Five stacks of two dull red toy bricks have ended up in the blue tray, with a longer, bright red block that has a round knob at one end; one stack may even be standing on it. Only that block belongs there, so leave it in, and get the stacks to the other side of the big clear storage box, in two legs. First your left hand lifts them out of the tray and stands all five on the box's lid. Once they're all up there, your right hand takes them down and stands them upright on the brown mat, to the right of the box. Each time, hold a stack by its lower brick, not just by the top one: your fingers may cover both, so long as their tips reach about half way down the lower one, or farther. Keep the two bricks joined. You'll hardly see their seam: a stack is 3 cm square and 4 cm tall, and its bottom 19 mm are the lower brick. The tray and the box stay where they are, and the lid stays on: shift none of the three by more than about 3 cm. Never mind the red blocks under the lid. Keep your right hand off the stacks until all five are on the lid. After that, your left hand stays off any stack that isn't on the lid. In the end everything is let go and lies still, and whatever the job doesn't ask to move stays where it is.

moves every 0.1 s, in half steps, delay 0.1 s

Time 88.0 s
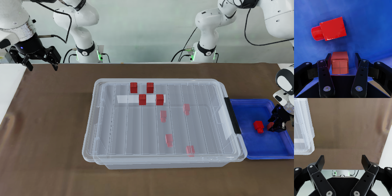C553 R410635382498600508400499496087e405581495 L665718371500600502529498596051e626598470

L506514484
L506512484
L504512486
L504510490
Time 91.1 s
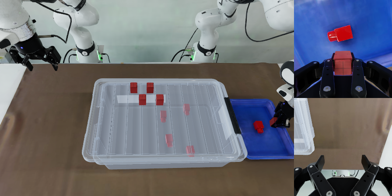C553 R410635382498600508400499496087e405581495 L659703368499600500528500596031e623594474

L365396550500486496490
L368402552500486496490
L374404554500486494490
L378404555500486494490
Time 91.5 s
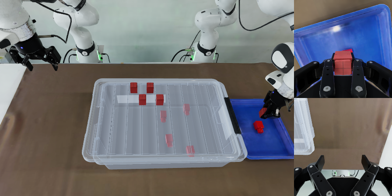C553 R410635382498600508400499496087e405581495 L637686370497600500524501597031e616588484

L380408553500486494490
L380410551500486494490
L395428547500486492490
L407444543500488492490
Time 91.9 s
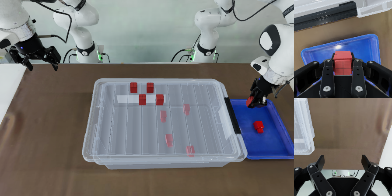C553 R410635382498600508400499496087e405581495 L617672375497600500519500598031e611583492

L419460538500488492490
L425470536500488492490
L425478534500488492490
L421480532500488492490
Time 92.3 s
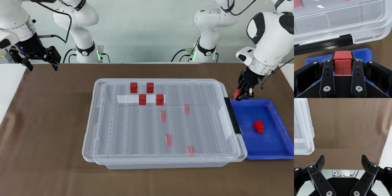C553 R410635382498600508400499496087e405581495 L602665378497600501516500599031e608582497

L419484532498488494490
L419486532498488494490
L419490532498488494490
L417494534498488494490
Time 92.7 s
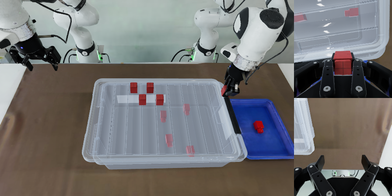C553 R410635382498600508400499496087e405581495 L588663381497600501513499599031e605581498

L417496532498488494490
L417498532498488494490
L417498532498488494490
L417498530498488494490
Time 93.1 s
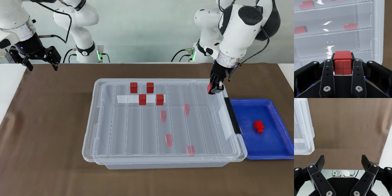C553 R410635382498600508400499496087e405581495 L573662384497600501509499600031e603581499

L417498528498490494490
L417498524498490494490
L417498520496488494490
L418500516496488494490
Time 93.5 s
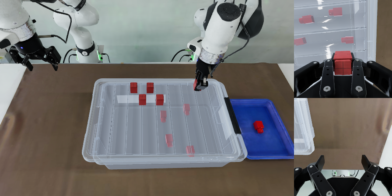C553 R410635382498600508400499496087e405581495 L559662388497600502507499600031e601581500

L416502512498488494490
L414504508498488492490
L414510506498490492490
L414514504496490492490
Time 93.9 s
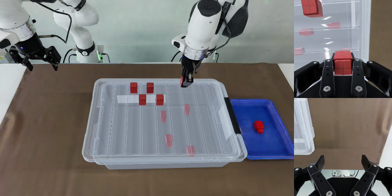C553 R410635382498600508400499496087e405581495 L544662392496600502503498600031e599582499

L444512498496492492490
L454520497496492492490
L464526493494492490490
L466532493494492490490
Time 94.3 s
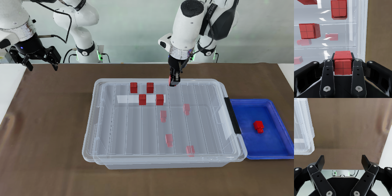C553 R410635382498600508400499496087e405581495 L533663394496600503501497600031e597583496

L474526491494494492490
L484528488492496492490
L496530484492496494490
L503530482490496492490
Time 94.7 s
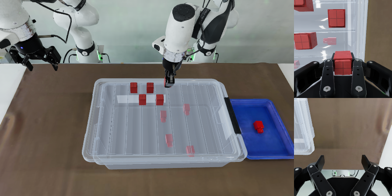C553 R410635382498600508400499496087e405581495 L529667396497600504500496600031e595584493

L502532486490496492490
L504532488492496492490
L504532492492496492490
L506530494490496492490
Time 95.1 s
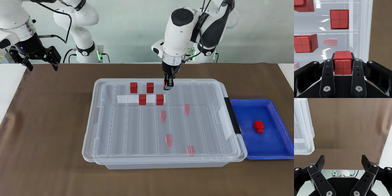C553 R410635382498600508400499496087e405581495 L528670394497600504500496600031e595585491

L506530494490496492490
L508526496490496492490
L508520496490496492490
L508514494490496492490
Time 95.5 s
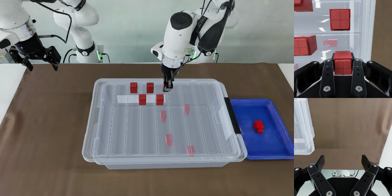C553 R410635382498600508400499496087e405581495 L528673394497600505500495600031e595585491

L508512494490496492490
L508512494490496492490
L508512494490496492490
L506510498492496494490
